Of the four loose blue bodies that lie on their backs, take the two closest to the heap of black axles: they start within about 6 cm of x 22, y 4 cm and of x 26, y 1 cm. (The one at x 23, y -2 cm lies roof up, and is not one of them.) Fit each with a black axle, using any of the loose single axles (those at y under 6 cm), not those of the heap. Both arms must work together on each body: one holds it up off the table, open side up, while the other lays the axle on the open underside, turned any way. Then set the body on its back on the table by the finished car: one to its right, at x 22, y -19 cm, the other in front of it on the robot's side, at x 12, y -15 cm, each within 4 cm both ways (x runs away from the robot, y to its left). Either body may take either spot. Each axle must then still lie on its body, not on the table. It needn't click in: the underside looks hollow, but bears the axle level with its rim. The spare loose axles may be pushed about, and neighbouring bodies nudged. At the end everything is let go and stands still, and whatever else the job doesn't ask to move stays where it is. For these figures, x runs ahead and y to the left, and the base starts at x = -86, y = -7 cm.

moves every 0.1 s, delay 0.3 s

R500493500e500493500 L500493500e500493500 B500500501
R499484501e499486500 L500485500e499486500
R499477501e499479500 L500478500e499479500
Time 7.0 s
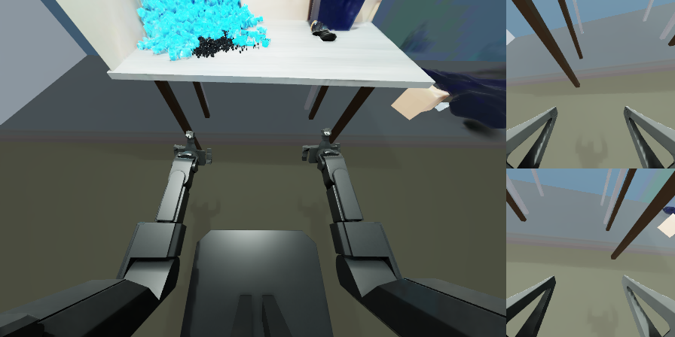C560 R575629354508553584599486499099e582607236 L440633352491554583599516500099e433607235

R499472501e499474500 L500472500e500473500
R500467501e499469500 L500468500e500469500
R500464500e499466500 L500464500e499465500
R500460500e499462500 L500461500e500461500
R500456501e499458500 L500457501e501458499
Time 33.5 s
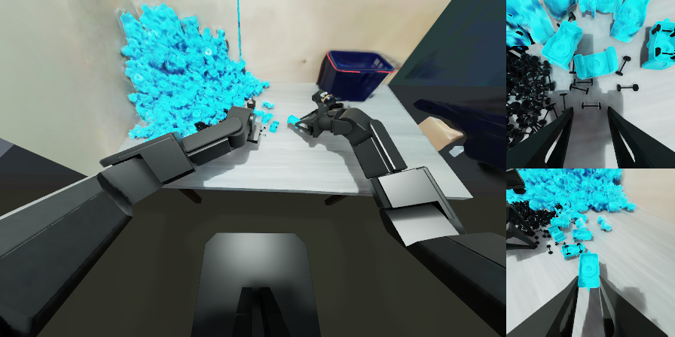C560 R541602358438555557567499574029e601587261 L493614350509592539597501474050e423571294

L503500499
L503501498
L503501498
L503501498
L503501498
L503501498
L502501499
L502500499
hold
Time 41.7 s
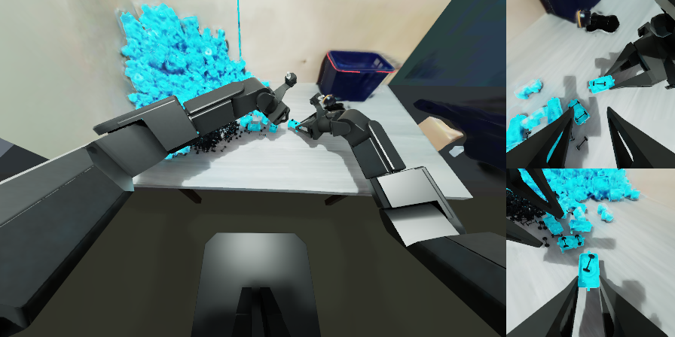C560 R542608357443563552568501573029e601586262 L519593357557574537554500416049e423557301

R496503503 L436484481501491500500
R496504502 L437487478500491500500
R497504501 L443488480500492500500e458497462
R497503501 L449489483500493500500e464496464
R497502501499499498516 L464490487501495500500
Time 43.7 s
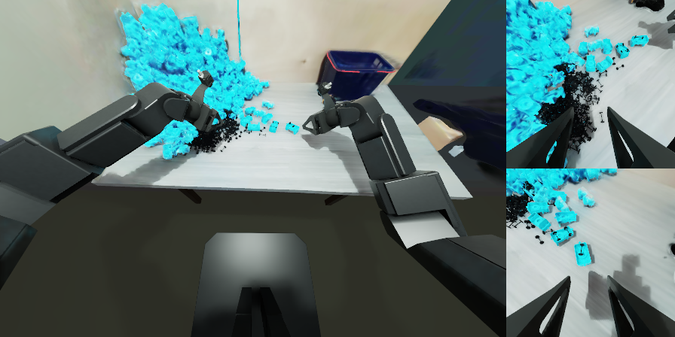C560 R543598352469578554589503546054e596587264 L466587344543575551576500435049e383556273

R442492499491526499500e501419594
R453491504492525492500
R473502508492526487500e477380597
R476514508492527486500e447413565
R485519511497513489500
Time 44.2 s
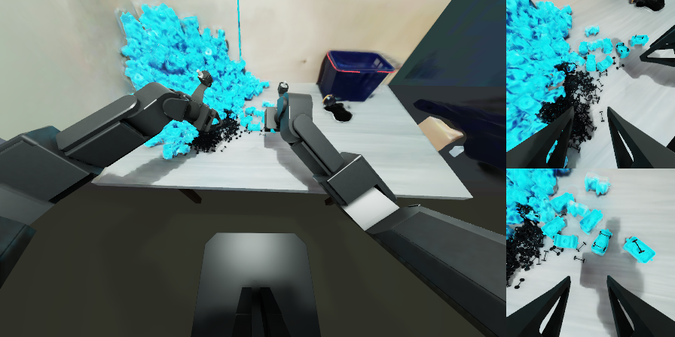C560 R512597347489588546599512500054e571583284 L466587344543575551576500435049e383556273

R494524509499502495500
R511526503498504499500
R510518501498503500500
R504503502e503495502
R504500502e502491504
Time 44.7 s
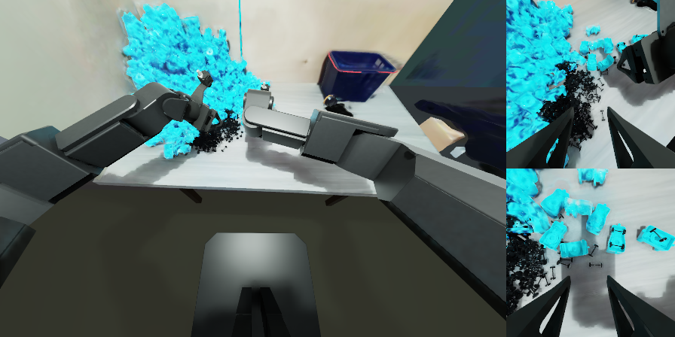C560 R506606351510591540597499477054e561560304 L466587344543575551576500435049e383556273

R505493504
R502489506
R502491505
R502492504
R502493504
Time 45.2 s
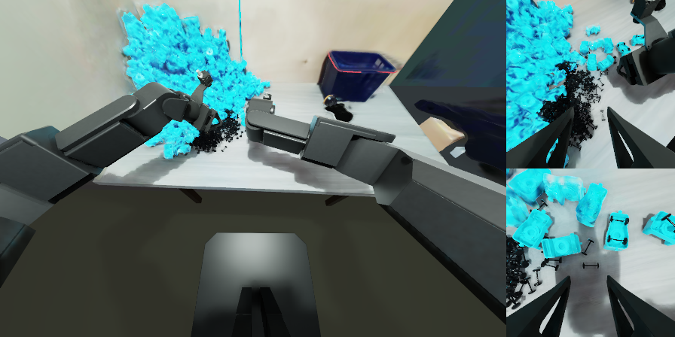C560 R506610350510592537597500476054e562563303 L466587344543575551576500435049e383556273

R502493504
R502492504
R502493504
R502492504
R502493504
R502492504
R502493504
R502492504
R505501508
R508509512
R507513507499501500500
R503516499
R501509501
R500506502
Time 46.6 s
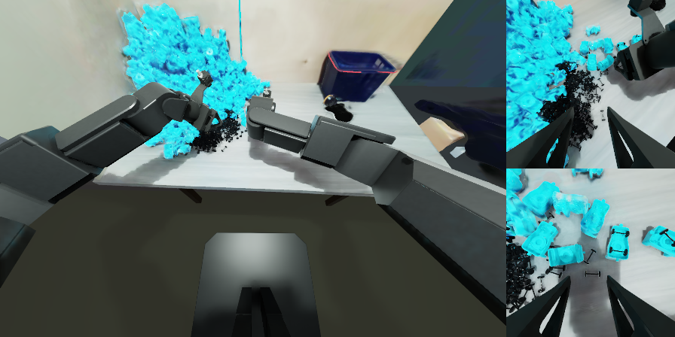C560 R507611353509591540598500478054e562564302 L466587344543575551576500435049e383556273

R499505499
R498503497
R498501498
R498500499
R498500499
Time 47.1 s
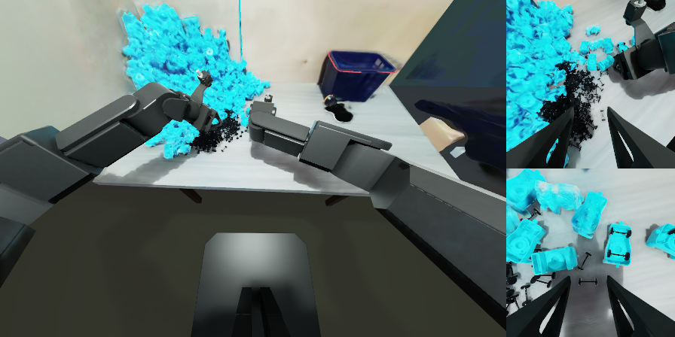C560 R509614354511591539597499477054e562566301 L466587344543575551576500435049e383556273

R498500499
hold
R499500499
R499500499
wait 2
R500502499
R500503499
R500503499500500500495
R500501499500500500495
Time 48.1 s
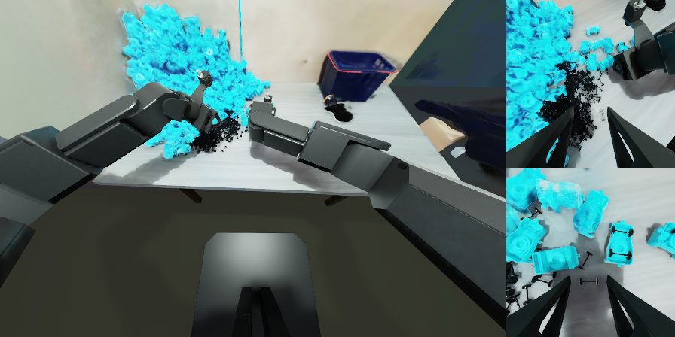C560 R508614354510591540597499477054e562567301 L466587344543575551576500435049e383556273

R500500499500500500490
R500500499500500500490
R500500499500500500490
R501500499500500500490
R501500499500500500490
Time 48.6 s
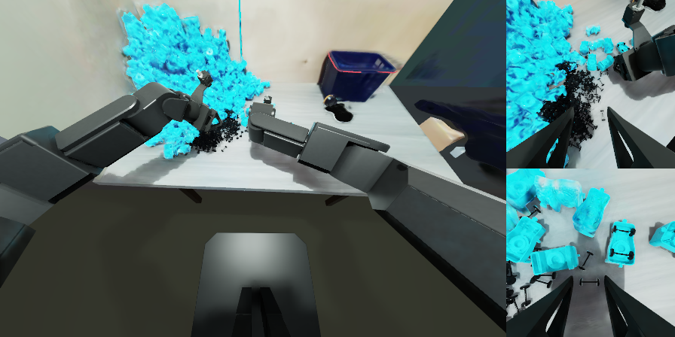C560 R508615354510591540597499478041e562567300 L466587344543575551576500435049e383556273

R501500499500500500490
R501500499500500500490
R501500499500500500490
R501500499499500500495
R501500499499500500495
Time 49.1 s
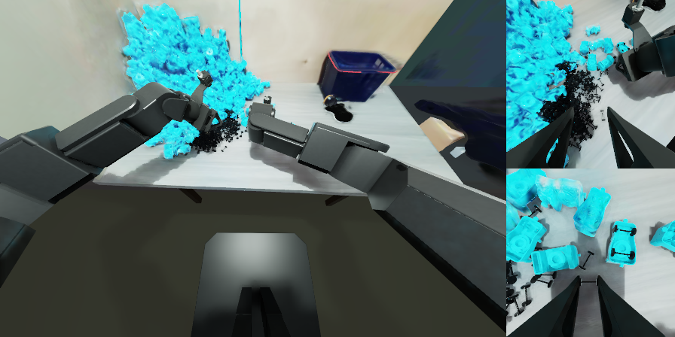C560 R508615354510591540597499478026e562567300 L466587344543575551576500435049e383556273

R502483497500500500495
R503465495500500500505
R507447496504493499500
R511432499508488500500
R524448489511477502500
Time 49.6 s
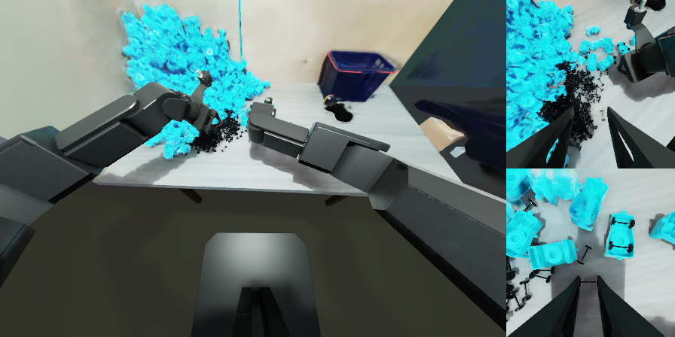C560 R508613350510594534597499476026e566565300 L466587344543575551576500435049e383556273

R533467479513468504500
R543483467510468506500e591504458 L508506510
R542486465509467505500e588497449 L516514521
R539475470512466504500 L527525533
R540477471510469505500 L531533538
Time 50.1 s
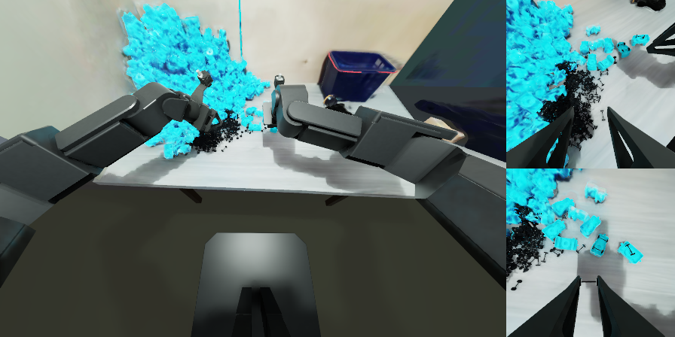C560 R520595344487587548598504518026e591555295 L466587344543575551576500435049e386557275

R542483475510473504500 L526535534
R542485481509477503500 L518534529499497501500
R533490487506483501500 L509527521499497502500
R526493493504489500500 L507522514
R515495498502494500500 L504514510
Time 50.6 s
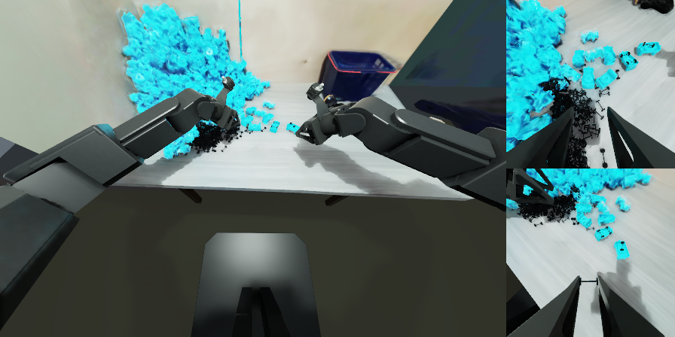C560 R537586328450574545569502572026e625547269 L481599359545573552576500435049e398563284

R511495501501497500500 L501509508
R507495502 L500504506
R507496505 L500502504
R504496504 L501501503
R503495504 L501501502
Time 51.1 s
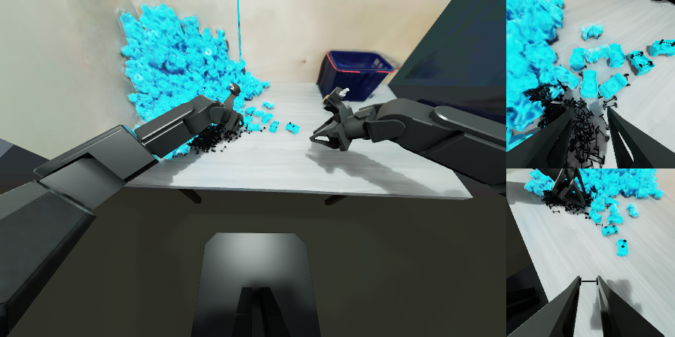C560 R543585325444573540558500581026e632540260 L482605363543574551577499436049e403565287

R503496504 L501501503
R503495504 L501501502
R503495504
R503495504
R503495504
